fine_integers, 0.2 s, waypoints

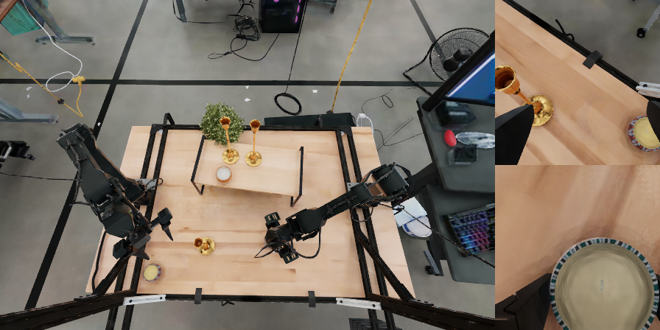R -168 -86 21, -17 37 -91, 91 41 0, 63. L -207 285 211, -53 -45 -72, -65 76 0, 79. Camera -252 7 928, 42 1 -91, 2 -100 0
-16819,-8602,2067,-15054,-23284,-3178,6257,-20707,28523,21106,8304,-22549,3326,7927

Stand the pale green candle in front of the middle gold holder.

-16907,-8503,4382,-15033,-23252,-3206,2158,-20707,28523,21106,8306,-22550,3306,7977
